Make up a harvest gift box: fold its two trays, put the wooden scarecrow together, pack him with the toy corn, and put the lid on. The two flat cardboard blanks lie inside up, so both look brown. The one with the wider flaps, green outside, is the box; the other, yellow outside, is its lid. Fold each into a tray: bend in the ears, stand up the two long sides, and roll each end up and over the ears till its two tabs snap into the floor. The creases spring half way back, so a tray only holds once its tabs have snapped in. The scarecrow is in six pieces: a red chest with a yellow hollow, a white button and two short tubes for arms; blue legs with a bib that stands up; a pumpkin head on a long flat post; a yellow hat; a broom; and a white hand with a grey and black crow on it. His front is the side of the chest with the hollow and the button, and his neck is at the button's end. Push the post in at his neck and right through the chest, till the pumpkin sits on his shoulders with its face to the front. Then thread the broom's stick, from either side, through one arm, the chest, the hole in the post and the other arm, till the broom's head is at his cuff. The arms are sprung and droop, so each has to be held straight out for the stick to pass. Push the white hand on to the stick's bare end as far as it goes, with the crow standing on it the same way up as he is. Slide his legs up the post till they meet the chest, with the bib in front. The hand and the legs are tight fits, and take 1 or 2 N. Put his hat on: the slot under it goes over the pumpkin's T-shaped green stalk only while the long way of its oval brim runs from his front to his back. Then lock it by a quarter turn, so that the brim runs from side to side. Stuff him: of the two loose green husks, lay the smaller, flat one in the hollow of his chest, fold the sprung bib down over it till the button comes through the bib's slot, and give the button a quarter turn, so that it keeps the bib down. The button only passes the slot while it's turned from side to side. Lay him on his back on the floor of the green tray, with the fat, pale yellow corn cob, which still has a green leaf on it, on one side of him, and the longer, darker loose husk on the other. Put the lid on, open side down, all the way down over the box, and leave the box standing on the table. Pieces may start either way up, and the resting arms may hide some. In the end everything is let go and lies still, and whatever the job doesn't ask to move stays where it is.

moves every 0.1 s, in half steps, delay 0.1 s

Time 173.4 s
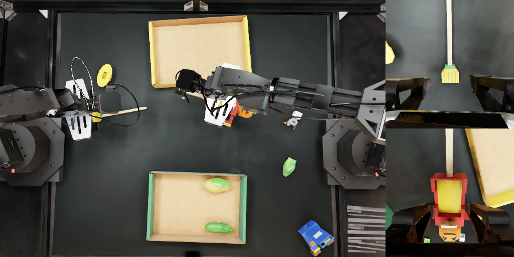C586 R522692279515599498471502404051 L430702274510599503482499598051

L489512494
L489512494
L492508497
L496504497
hold
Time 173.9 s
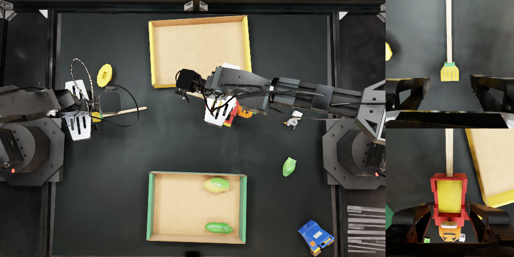C586 R522692279515599498471502404051 L429704273509600503482499598051

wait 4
L500514498
L500522498
L498526498
L500522498
L500520498
